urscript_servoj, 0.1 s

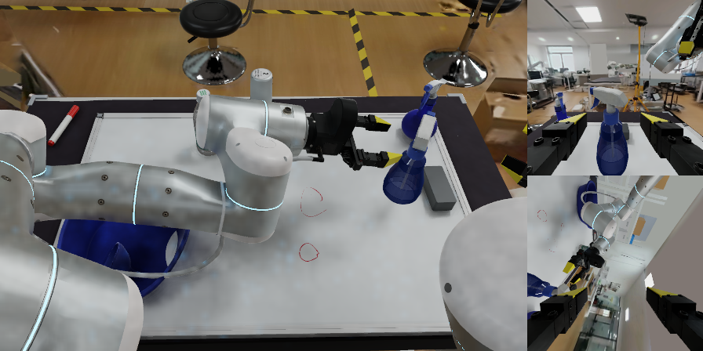R joints -115 87 -52 95 -131 168 24, 497 -346 362, 65 76 0, -18 15 97, 86. L joints 44 36 62 110 11 94 21, 679 -239 198, 7 -98 -21, -100 -7 -2, 79. Camera 69 33 813, 64 -2 -76, -2 -100 2
servoj([-2.0076, 1.5226, -0.9132, 1.6566, -2.2909, 2.9294, 0.4224]) # right
rq_move(2) # right
servoj([0.7750, 0.6291, 1.0819, 1.9158, 0.1952, 1.6419, 0.3690]) # left
rq_move(23) # left

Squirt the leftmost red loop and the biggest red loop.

halt
